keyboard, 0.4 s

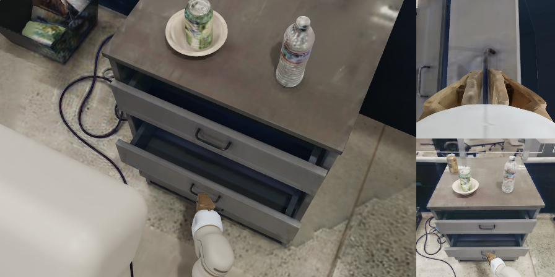R -20 1323 493, -13 43 89, 21 -87 45, 6. Camera 917, 0 89 46, 100 0 0

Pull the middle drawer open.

> a20 s41 x6
